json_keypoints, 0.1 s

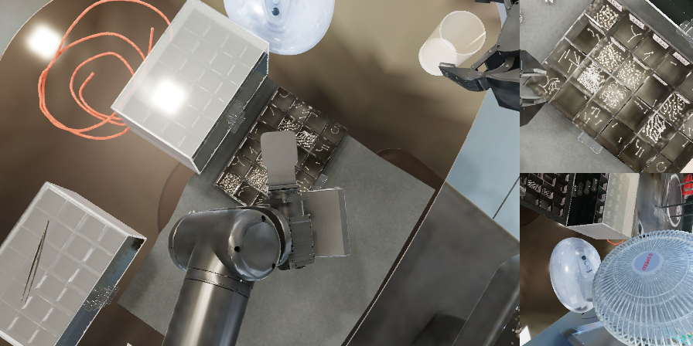R 196 -349 234, 82 10 -56, 14 -99 4, 105. L 240 -28 48, 7 -12 -99, -78 -62 3, 21. Camera 234 52 976, 9 -13 -99, -84 -55 0
{"right": {"points": [97.0, -360.4, 301.3, 186.8, -287.2, 231.6, 204.6, -410.4, 236.4]}, "left": {"points": [231.9, -12.8, 167.2, 224.0, -40.4, 48.9, 255.8, -15.1, 47.9]}}

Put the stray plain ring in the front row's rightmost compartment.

{"right": {"points": [97.3, -360.6, 301.5, 187.0, -287.4, 231.8, 204.7, -410.7, 236.6]}, "left": {"points": [237.9, 3.3, 165.8, 228.1, -19.0, 46.5, 260.0, 7.0, 46.2]}}
